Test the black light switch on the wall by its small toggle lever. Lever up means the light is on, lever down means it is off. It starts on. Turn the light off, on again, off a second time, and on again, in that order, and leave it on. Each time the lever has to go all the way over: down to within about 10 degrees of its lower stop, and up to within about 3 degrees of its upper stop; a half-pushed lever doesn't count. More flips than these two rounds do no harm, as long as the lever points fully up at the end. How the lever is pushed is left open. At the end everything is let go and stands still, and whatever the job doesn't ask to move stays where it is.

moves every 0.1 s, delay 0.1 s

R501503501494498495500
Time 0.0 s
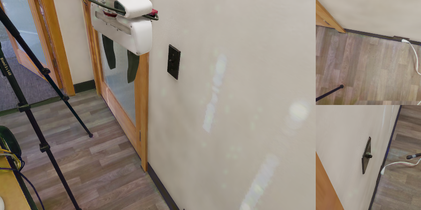C539 R477577382498600502568503426080e401459306

R502506503488495489500
R503508505483493484491
R503509508481492482491
R506509509481491482490
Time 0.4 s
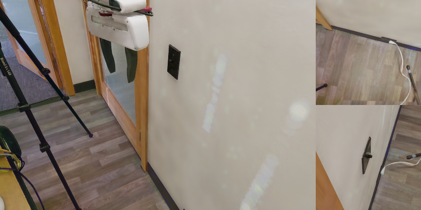C539 R477578382509599491572488432074e402459308

R509508509481491482494
R511507509482490483492
R512506509482489483495
R512506510484487483493
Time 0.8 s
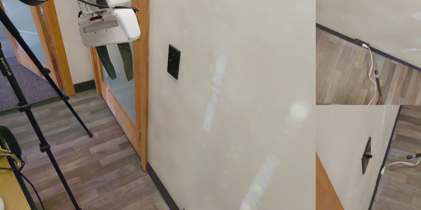C539 R477581383529592475575462446063e404460313

R512506511485486482494
R512506511487484482492
R511505512489483482495
R510505512491482482492
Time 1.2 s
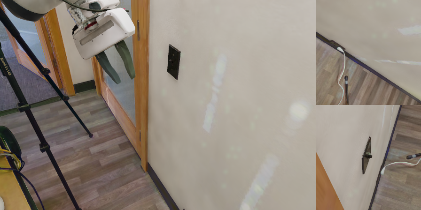C539 R480584386549581468574442466054e407461319

R509505512493482481494
R508506511495481481492
R507506511497481480495
R506505511499481480495
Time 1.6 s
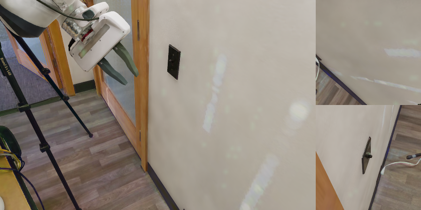C539 R484586390571566477565425489043e410462323

R506504512500481480500
R506504513501481480500
R507504514502481480500
R507504516504481480500
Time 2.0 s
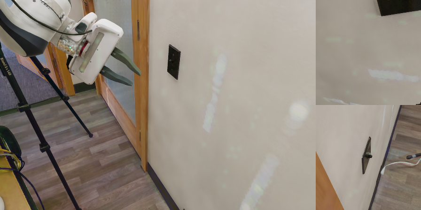C539 R486587393585552491553415500041e413463326

R507504517505481480500
R508504518506482479500
R508504519506482479500
R509505521507482479500
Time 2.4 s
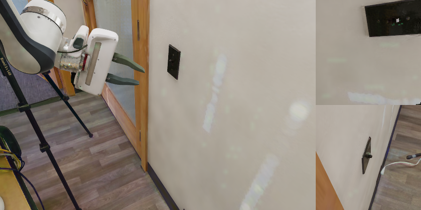C539 R490588397594533510533406506041e418465331

R509506522507482480500
R511506522508483480500
R513506522508484480500
R514507522507489486500
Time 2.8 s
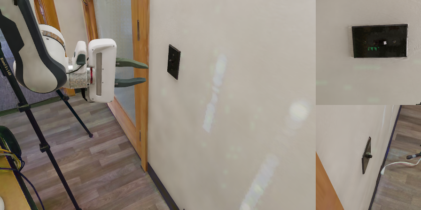C539 R493588404595511529510401505041e427471339

R516507524505493493500
R517504527504497497500
R518499528503498498500
R515497524502498499500
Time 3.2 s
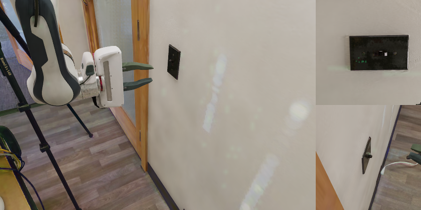C539 R498591409594502535502400502041e435477345

R513499520
R510500516
R509500514
R508501513
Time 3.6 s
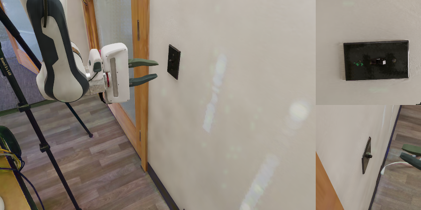C539 R502591414594501535501400500041e436479346

R508501513
R508501513
R508501513
R506501510
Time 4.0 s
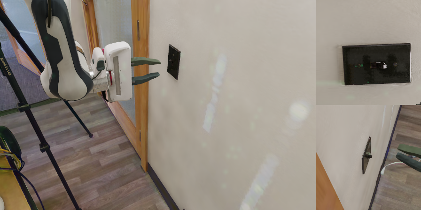C539 R503591416593501535501400500041e437479347

R504501508
R502501506
R502501505
R502500505
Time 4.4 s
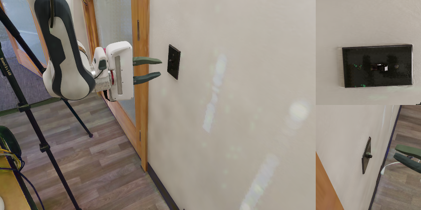C539 R504591417593501536501400500041e437480347

R502500505
R501500504
R501500504
R500500504
R500500504
R501500504
R501500504
R501500504
R501500504
R501500504
R501500503
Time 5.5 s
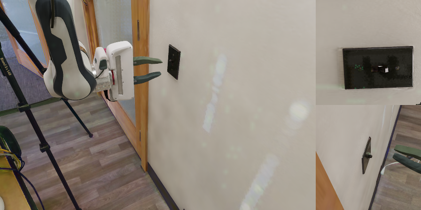C539 R505591417593501536501400500041e438480347

hold
hold
hold
hold
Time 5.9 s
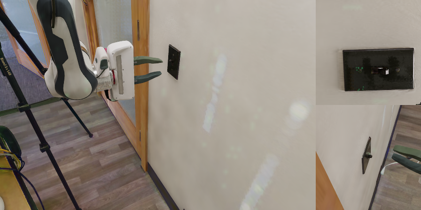C539 R505591418593501537501400501041e438480347

R504501505
R508502511
R514503520
R518504524
R519505525
R516506521
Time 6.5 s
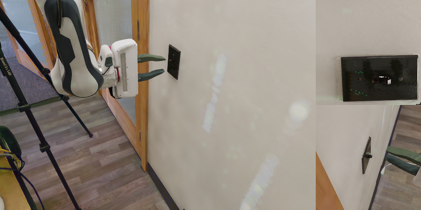C539 R508591423593501537501400501041e439482349

R513506518
R511505515
R509504513
R508503511
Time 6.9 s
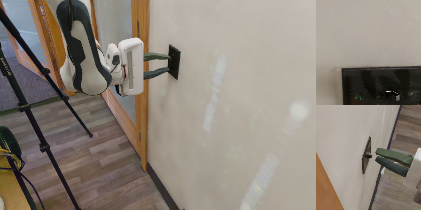C539 R512592428593501537501400501041e441485351

R505502507
R505501506
R506500505
R505500504
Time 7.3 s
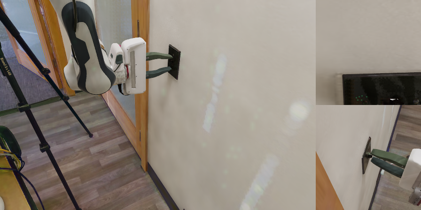C539 R514593431593501537501400501041e442487352

R504499503
R503500502
R502500501
R502500501
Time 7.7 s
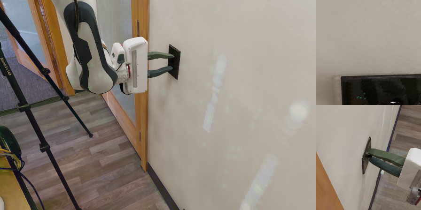C539 R515593431593501537501400501041e443487352

R502500501
R502500501
R502500502
R501500502
R501500501
R501500501
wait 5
R498503500500500502487
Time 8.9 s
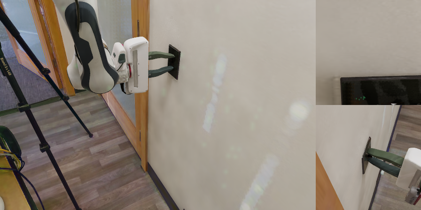C539 R516593432593501537501400501041e443487352

R495506500499500503487
R494509500499499505485
R494511501498499505490
R494511501498499506491
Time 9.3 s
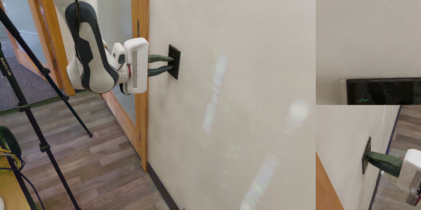C539 R515595432593504538503400502023e443487352

R494514501498499507495
R494513501498499506500
R494514500498499506500
R496511499498500505500
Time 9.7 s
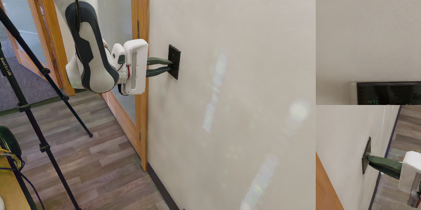C539 R514597433592508539507400504017e443487352

R497509499499500505500
R502495497501502499500
R507481495503503494500
R510470493505504489500
R512462491506505486500
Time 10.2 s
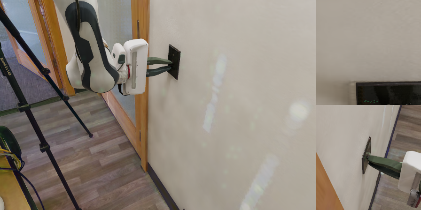C539 R514596433592506538505400503017e443487352

R510460490506505485500
R509459490506505485500
R507465492505504489500
R507465492505504490500
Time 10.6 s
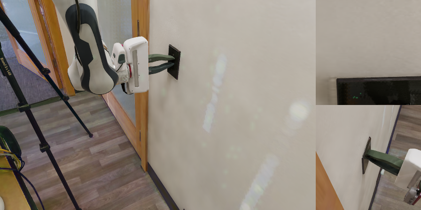C539 R516592432593497536497400500017e443488353

R504480495503502497500
R500495498501500503500
R499500499500500505500
R497507500499499508500
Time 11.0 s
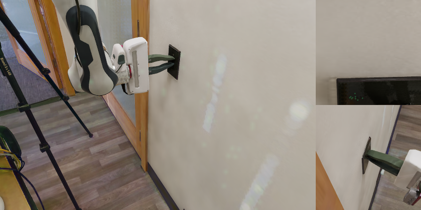C539 R516592433593497536497400500017e443489354

R495511499498499509500
R494514498497499510500
R494517497497499510500
R495515496497499509500
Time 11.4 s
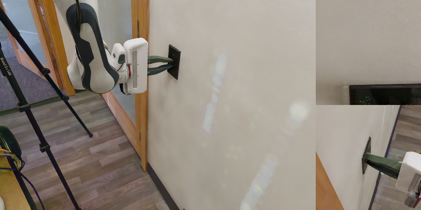C539 R515596434592504538503400502017e443488353

R494516495497499509500
R494514495498500507500
R494512494498500506500
R499498492500502500500
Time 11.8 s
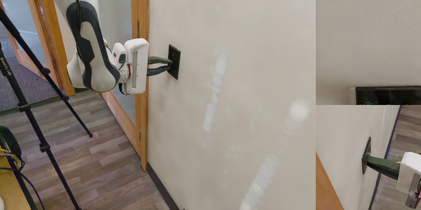C539 R514597435592507539506400503017e443488353

R504484490503503495500
R507473488504504490500
R510464486506505487500
R509460486506505486500
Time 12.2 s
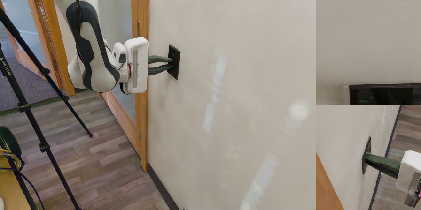C539 R515594434592503538503400502017e443488353

R509458487507505486500
R507464489506504489500
R507465489506504490500
R501479491504502497507
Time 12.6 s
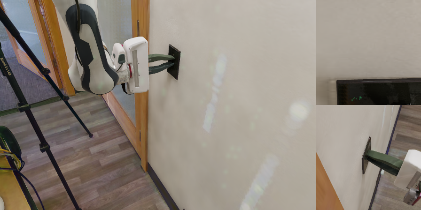C539 R516592433593497537496400501017e443488354

R495493492501501503507
R495495492501501503500
R493498491501501504519
R491498489501501504519
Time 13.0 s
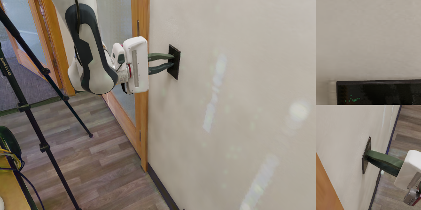C539 R516592433593497537497400501027e442488354

R484498485501501504528
R478497482501501504519
R475492474501501504529
R475487470501502504521
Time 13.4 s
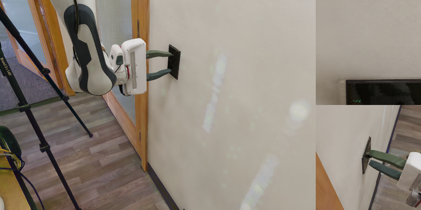C539 R513594432593500538499400503064e442488353

R477483468502502504511
R481481469502502504500
R483482472502502504500
R485484475502502504500
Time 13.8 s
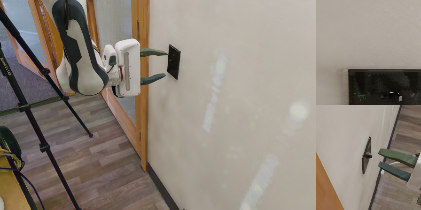C539 R509593427592503538501400504079e439484351

R486485477502502504500
R487487478502502504500
R488487479502503504500
R488487479502503504500
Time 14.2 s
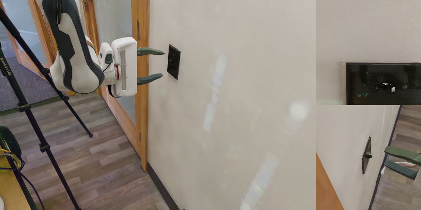C539 R506592424592505538503400506079e437480348

R489488480502503504500
R491488483503502503500
R493489484503503502500
R494490485503503502500
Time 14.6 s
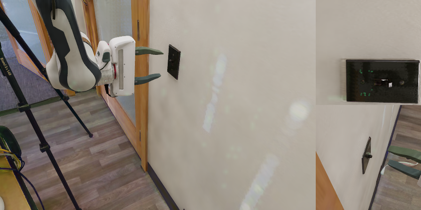C539 R505591423592507538505400507079e435478347

R495492486503503502500
R495492487503503502500
R495492487503503502500
R495492487503502502500
R495492487503502502500
R495492487503502502500
R495491487503502502500
R495491487503502502500
R496492488503502501500
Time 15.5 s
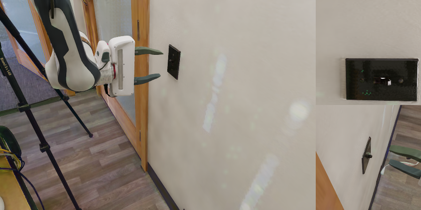C539 R504590422592507538505400506079e434478346

R497493489502502501500
R497494490502503501500
R497494491502503501500
R497494491502502501500
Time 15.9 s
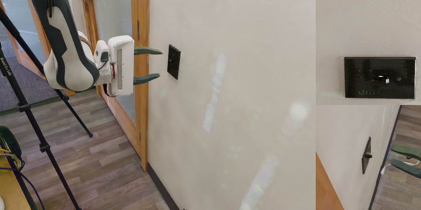C539 R504590421592507538506400506079e434477346

R498494492502502501500
R498494492
R498494492
R498494492
R498494492
R498494492
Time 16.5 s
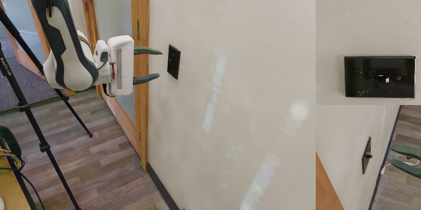C539 R504590421593508537506400505079e434477346

R499495494
R499497496
R500499498
hold
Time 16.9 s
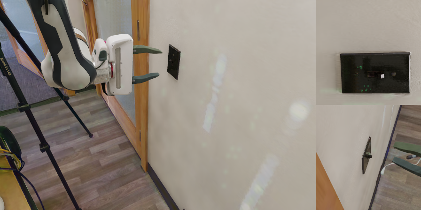C539 R504588419593507536506400504079e433476344

hold
hold
hold
hold
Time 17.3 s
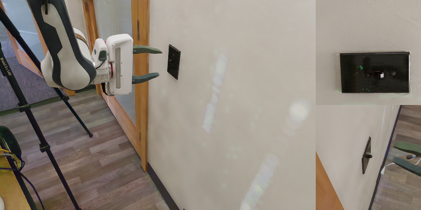C539 R504588419593507536506400504079e433476344

hold
hold
hold
hold
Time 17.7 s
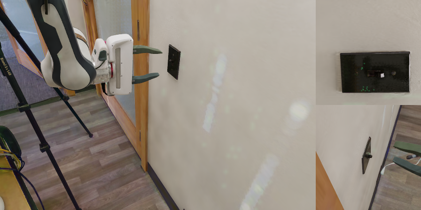C539 R504588419593508536507400504079e433476344

hold
hold
hold
hold
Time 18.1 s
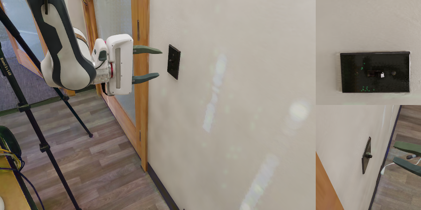C539 R504588419593508536507400504079e433476344

done
